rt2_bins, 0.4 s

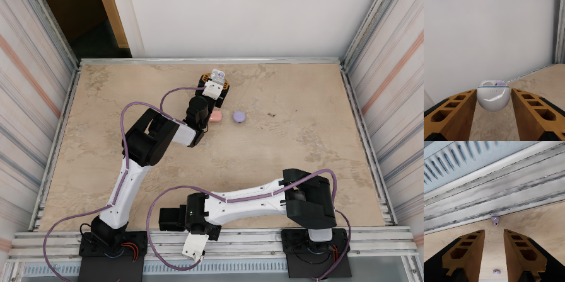R 39 29 51, 14 -5 -99, 32 95 0, 28. L 540 -14 137, 94 -33 10, -30 -93 -22, 49. Camera -177 17 950, 49 -1 -87, -2 -100 1

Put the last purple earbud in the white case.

0 128 128 124 128 128 133 179 128 128 127 128 129 129 238
